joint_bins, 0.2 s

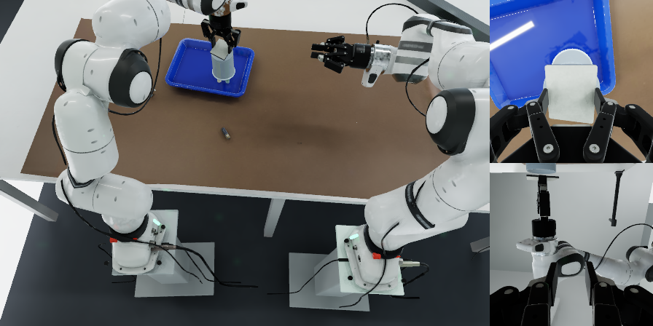R joints 6 -3 -9 -135 93 92 46, 495 -154 309, 9 100 0, -100 9 -1, 30. L joints -15 19 -14 -91 6 110 -6, 607 158 188, -1 1 -100, -35 -94 0, 62. Camera -293 27 1073, 44 2 -90, 6 -100 1

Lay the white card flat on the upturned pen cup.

128 128 128 128 128 128 128 88 128 128 128 128 128 128 128 65
